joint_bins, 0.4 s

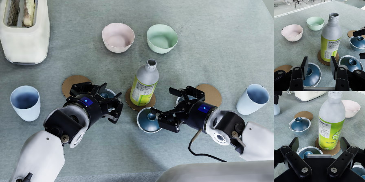R joints -18 -23 51 -103 61 6 29, 392 -17 128, 63 62 -47, 70 -72 0, 87. L joints -2 26 -20 -115 -59 -9 -41, 394 128 178, 67 -55 -50, -64 -77 0, 45. Camera -2 208 861, 49 -19 -85, -11 -98 15

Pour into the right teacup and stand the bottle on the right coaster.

127 129 123 131 126 128 120 255 128 128 128 128 128 128 128 128
